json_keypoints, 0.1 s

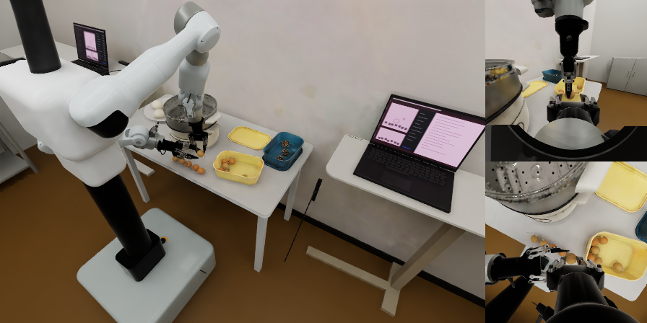R 399 -138 121, 0 0 -100, 52 -85 0, 36. L 384 -131 118, 50 -81 -31, -85 -53 1, 61. Camera -252 -836 913, 61 42 -68, 57 -82 0
{"right": {"points": [398.6, -138.7, 241.0, 383.9, -114.6, 121.0, 413.1, -162.1, 120.9]}, "left": {"points": [324.1, -33.6, 154.3, 349.3, -152.3, 117.9, 418.5, -109.6, 117.2]}}

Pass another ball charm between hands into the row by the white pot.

{"right": {"points": [394.1, -131.9, 242.0, 382.4, -112.8, 122.0, 405.5, -150.3, 121.9]}, "left": {"points": [328.5, -36.6, 154.5, 353.3, -155.4, 117.7, 423.6, -112.1, 117.7]}}
